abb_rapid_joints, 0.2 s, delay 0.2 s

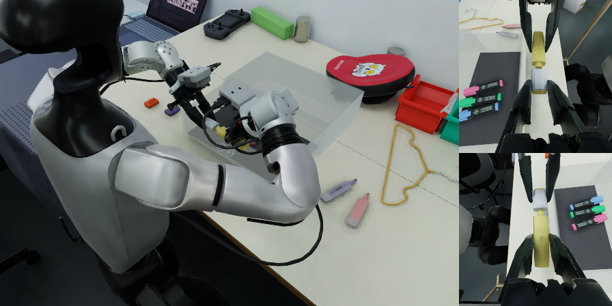R joints -55 -51 38 -20 30 59 63, 261 -37 135, -1 63 -77, 100 -1 -2, 23. L joints -45 55 -36 -15 -34 39 -63, 261 37 134, 0 -79 -62, -100 -1 2, 22. Camera -181 -432 667, 53 48 -70, 68 -74 0
T_ROB_R: MoveAbsJ [-54.9,-50.8,38.5,-19.7,29.6,58.7,63.4], vmax, fine, tool0;
T_ROB_R: g_MoveTo 22.9;
T_ROB_L: MoveAbsJ [-45.3,55.1,-36.1,-15.1,-34.0,39.3,-63.2], vmax, fine, tool0;
T_ROB_L: g_MoveTo 22.2;

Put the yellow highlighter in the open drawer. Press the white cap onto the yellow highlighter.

T_ROB_R: MoveAbsJ [-55.1,-49.1,38.7,-20.1,29.6,59.8,62.3], vmax, fine, tool0;
T_ROB_R: g_MoveTo 5.8;
T_ROB_L: MoveAbsJ [-45.2,53.7,-36.3,-15.5,-34.0,40.3,-61.9], vmax, fine, tool0;
T_ROB_L: g_MoveTo 7.4;
